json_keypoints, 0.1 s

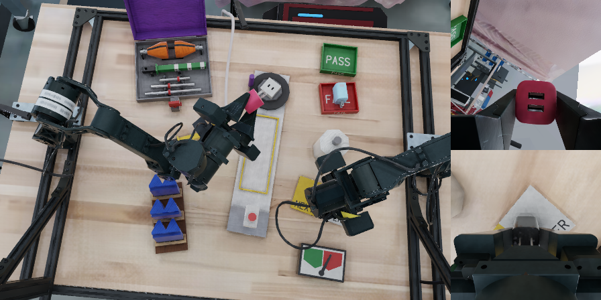R -103 -233 37, 0 0 -100, -91 -42 0, 30. L 49 -3 220, 85 -51 8, 25 53 81, 32. Camera -258 27 964, 26 2 -97, 8 -100 0
{"right": {"points": [-103.4, -232.4, 156.5, -80.4, -222.2, 36.6, -125.9, -243.1, 36.5]}, "left": {"points": [-53.5, 58.8, 210.5, 55.4, 11.0, 240.9, 42.7, -16.6, 198.9]}}

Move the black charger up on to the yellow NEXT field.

{"right": {"points": [-102.1, -219.1, 161.5, -82.0, -210.2, 41.5, -121.6, -228.5, 41.5]}, "left": {"points": [-53.4, 58.8, 210.6, 54.4, 8.4, 236.9, 44.1, -13.8, 203.1]}}
